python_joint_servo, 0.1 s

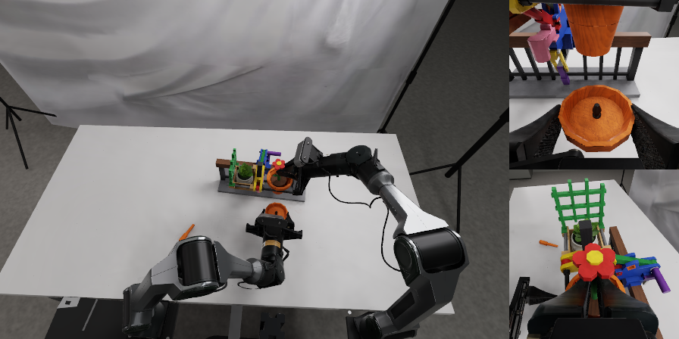R joints -2 101 -75 64 55 -95, 368 -38 243, 21 82 -54, 97 -23 2, 9. L joints -72 123 -58 -83 -60 32, 298 -32 96, 93 -8 -37, -8 -100 1, 69. Camera -98 10 910, 57 4 -82, 6 -100 0
right.servo_j([-0.043, 1.768, -1.309, 1.111, 0.967, -1.653])
right.gripper.move(0.009)
left.servo_j([-1.249, 2.142, -1.007, -1.454, -1.045, 0.562])
left.gripper.move(0.069)

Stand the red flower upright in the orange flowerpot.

right.servo_j([-0.043, 1.768, -1.308, 1.111, 0.966, -1.653])
right.gripper.move(0.000)
left.servo_j([-1.230, 2.150, -1.016, -1.430, -1.048, 0.560])
left.gripper.move(0.056)
